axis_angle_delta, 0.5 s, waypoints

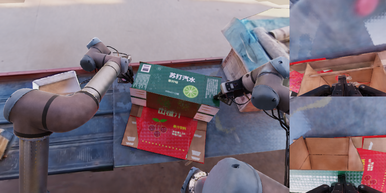R 455 -351 216, 15 39 -91, -93 36 0, 0. L 658 40 83, -41 -62 -66, 84 -55 0, 1. Camera 60 25 995, 48 -4 -87, -8 -100 0

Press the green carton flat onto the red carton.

right position: 8.4 12.4 0.8; rotation: 0.60 0.72 -0.36 0.3; gripper: 0.0
left position: 0.0 0.0 0.0; gripper: 0.0
